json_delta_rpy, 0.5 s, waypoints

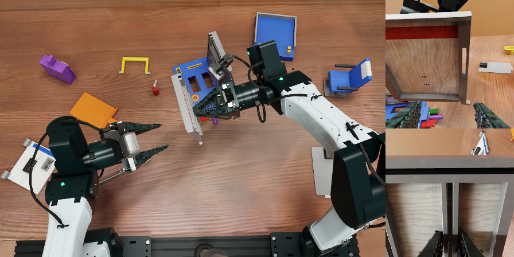R 295 26 217, -22 96 -18, 15 -15 -98, 11. L 228 110 242, 31 -94 -10, -94 -29 -17, 40. Camera 18 46 899, 33 -1 -95, -3 -100 0

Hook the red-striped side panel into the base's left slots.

{"right": {"position": {"x": 0.2, "y": 0.2, "z": -0.2}, "rotation": {"roll": 0.0, "pitch": -0.1, "yaw": 0.0}, "grip": 0.00}, "left": {"position": {"x": -9.2, "y": -14.6, "z": -2.6}, "rotation": {"roll": -2.5, "pitch": 3.0, "yaw": -3.1}, "grip": 0.46}}
